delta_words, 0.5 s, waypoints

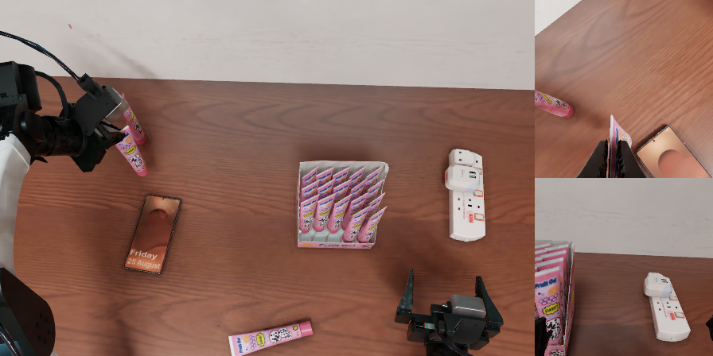R 270 682 157, 16 6 98, 98 -15 -15, 96. L -267 664 411, 48 75 46, 67 3 -74, 5. Camera 878, 0 90 44, 100 0 0

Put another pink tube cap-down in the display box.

R right 0 tipaway 0 L right 184 up 11 near 99 tipaway 1 cw 4 tipright 1 close 5
